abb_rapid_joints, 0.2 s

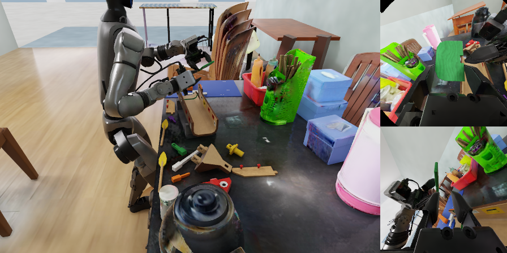R joints 15 -32 32 -35 63 -28 -3, 242 -97 198, 96 24 15, 26 -52 -81, 23. L joints -45 24 -21 -1 -10 14 -59, 288 -58 220, 10 -97 -23, -94 -2 -33, 56. Camera -124 -886 519, 33 78 -54, 92 -39 0
T_ROB_R: MoveAbsJ [14.8,-32.3,32.4,-34.6,62.7,-28.2,-2.7], vmax, fine, tool0;
T_ROB_R: g_MoveTo 23.2;
T_ROB_L: MoveAbsJ [-45.1,23.5,-20.9,-1.2,-9.8,14.0,-59.1], vmax, fine, tool0;
T_ROB_L: g_MoveTo 55.8;

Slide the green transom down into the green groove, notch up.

T_ROB_R: MoveAbsJ [13.0,-31.5,32.9,-36.2,61.8,-27.7,-3.4], vmax, fine, tool0;
T_ROB_R: g_MoveTo 22.0;
T_ROB_L: g_MoveTo 14.8;
